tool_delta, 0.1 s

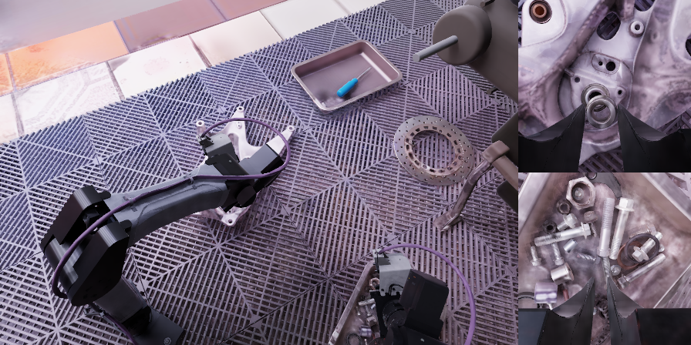R 283 752 72, 21 88 43, 97 -25 3, 11. L -74 718 356, -29 76 59, 88 -3 47, 31. Camera 804, 0 87 49, 100 0 0

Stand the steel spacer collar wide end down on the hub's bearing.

R492502504498498501499 L503494508504505502469
